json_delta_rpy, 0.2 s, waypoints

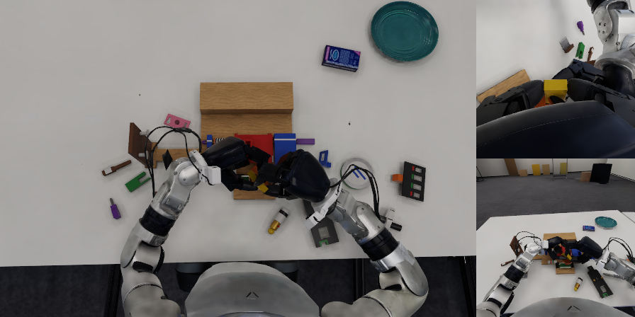R 249 -23 143, -11 79 -61, 37 60 71, 23, tips -19 65 119, -20 103 119, -53 46 56. L 257 -17 127, -58 -70 -42, 67 -70 24, 11, tips 5 75 121, 11 101 120, 51 52 62. Camera 147 23 832, 22 1 -98, 3 -100 0

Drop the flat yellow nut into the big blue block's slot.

{"right": {"position": {"x": -0.3, "y": -0.2, "z": -0.6}, "rotation": {"roll": -0.6, "pitch": 0.2, "yaw": -0.1}, "grip": 0.09, "thumb": {"thumb_x": 0.0, "thumb_y": -0.1, "thumb_z": 0.0}, "index": {"index_x": 0.0, "index_y": 0.1, "index_z": 0.0}}, "left": {"position": {"x": 0.4, "y": 0.1, "z": 0.1}, "rotation": {"roll": -0.5, "pitch": 0.4, "yaw": 0.0}, "grip": 0.30, "thumb": {"thumb_x": 1.1, "thumb_y": -4.1, "thumb_z": 1.2}, "index": {"index_x": 0.8, "index_y": 3.0, "index_z": 1.0}}}
